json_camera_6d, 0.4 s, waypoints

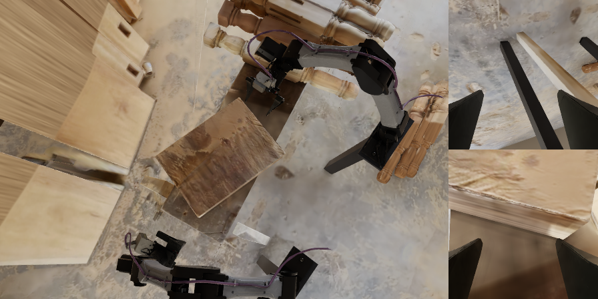R 116 -152 1230, -53 81 24, -80 -57 15, 87. L -174 379 1303, 19 -10 98, 44 -88 -18, 87. Camera 1239, 0 -21 -98
{"right": {"position": [0.116, -0.152, 1.230], "rotation": [-0.262, 0.110, -0.959, -0.805, -0.574, 0.154], "gripper": 0.087}, "left": {"position": [-0.174, 0.379, 1.303], "rotation": [-0.878, -0.462, 0.127, 0.438, -0.881, -0.178], "gripper": 0.087}}

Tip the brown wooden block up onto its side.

{"right": {"position": [0.114, -0.150, 1.228], "rotation": [-0.250, 0.110, -0.962, -0.809, -0.569, 0.146], "gripper": 0.087}, "left": {"position": [-0.176, 0.379, 1.303], "rotation": [-0.877, -0.465, 0.119, 0.441, -0.879, -0.184], "gripper": 0.087}}
